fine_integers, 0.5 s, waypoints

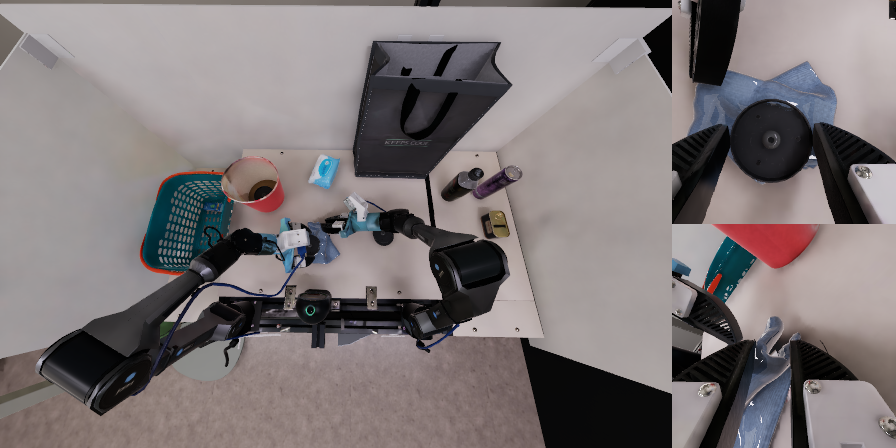R 296 10 53, 7 90 -42, 65 -36 -67, 29. L 220 68 58, 12 -57 -81, -99 -16 -4, 71. Camera 110 -25 690, 28 0 -96, 1 -100 0
29620,1006,5331,-19305,-6734,-5194,2883,22010,6773,5843,20286,-17555,6936,7087

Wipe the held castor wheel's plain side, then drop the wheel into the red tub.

29233,822,4287,-19584,-6883,-4970,2800,21708,6963,5355,20527,-17475,6995,5526
